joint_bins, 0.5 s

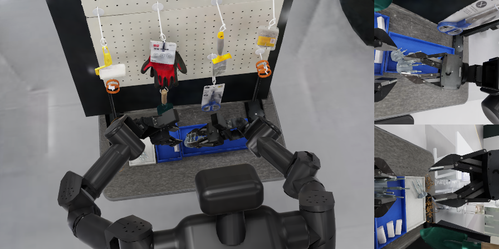R joints -42 -16 60 -43 -25 -15 54, 503 17 126, 7 91 -41, 100 -7 3, 30. L joints -47 40 -61 -92 18 31 -49, 499 76 189, 12 -64 -75, -99 -9 -8, 44. Camera -262 144 1761, 45 -6 -89, -14 -99 0

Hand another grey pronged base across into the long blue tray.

154 88 117 58 115 169 76 0 112 140 96 130 75 94 116 105
